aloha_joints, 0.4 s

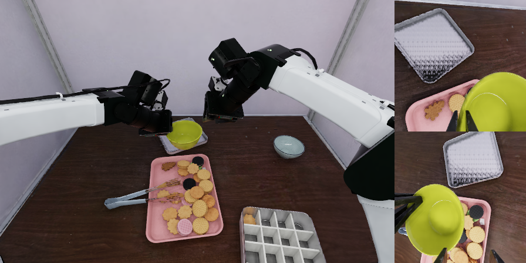R joints 43 124 137 -68 0 33, 393 -40 237, 40 38 -83, 24 -92 -30, 41. L joints -37 108 92 -30 -3 -29, 419 92 180, 58 -38 -72, -23 -93 30, 8. Camera -80 3 575, 78 0 -63, 0 -100 0
[-0.651, 1.881, 1.601, -0.521, -0.049, -0.504, 0.09, 0.746, 2.172, 2.383, -1.183, -0.006, 0.570, 0.43]

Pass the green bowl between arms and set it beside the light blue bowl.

[-0.651, 1.877, 1.593, -0.521, -0.052, -0.505, 0.00, 0.747, 2.182, 2.350, -1.141, -0.003, 0.570, 0.43]
